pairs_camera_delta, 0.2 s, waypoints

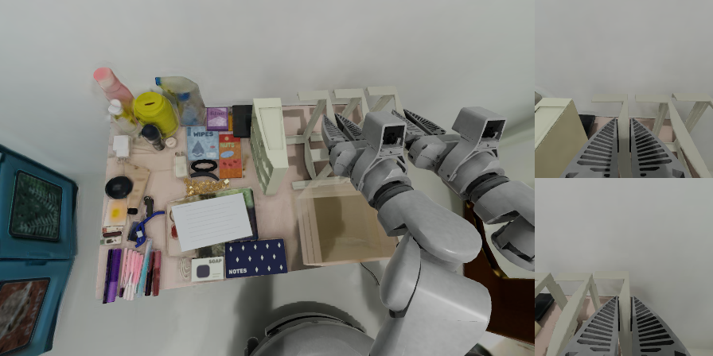R 311 -146 569, -16 -65 74, 99 -8 14, 19. L 144 -130 548, -18 -64 74, 98 -12 14, 19. Base. Camera 677, 10 -33 -94

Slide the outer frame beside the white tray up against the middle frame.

R: rotation rx=+0.0 ry=+0.0 rz=+0.0 grip=-11 | L: position x=-2 y=-2 z=+0 rotation rx=-0.1 ry=-0.2 rz=+0.4 grip=-12 | base forward=+0 left=+0 turn_left=+0.0
